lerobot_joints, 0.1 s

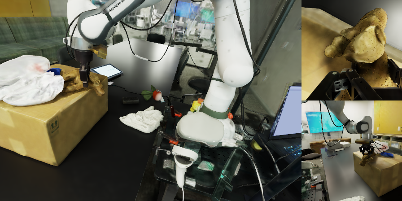R joints -1 24 12 -107 -5 133 -16, 620 108 296, 0 0 -100, -49 87 0, 54. Camera 185 661 647, 16 -84 -52, -95 -28 16
{"j1.pos": -1.2, "j2.pos": 24.0, "j3.pos": 11.8, "j4.pos": -107.3, "j5.pos": -5.0, "j6.pos": 132.5, "j7.pos": -16.4, "grip.pos": 59}

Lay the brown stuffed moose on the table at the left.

{"j1.pos": -1.3, "j2.pos": 23.5, "j3.pos": 11.9, "j4.pos": -107.7, "j5.pos": -4.9, "j6.pos": 132.5, "j7.pos": -16.5, "grip.pos": 15}
